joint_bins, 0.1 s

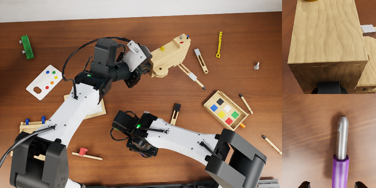R joints 58 104 64 -51 -5 78, 155 20 39, -8 5 -100, -35 -94 -2, 34. L joints -20 98 69 -10 34 25, 403 -2 194, 40 -75 -52, -88 -48 1, 14. Camera 27 32 896, 37 -2 -93, -5 -100 0

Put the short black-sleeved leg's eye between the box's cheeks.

128 129 127 130 128 128 92 128 128 128 128 128 128 0
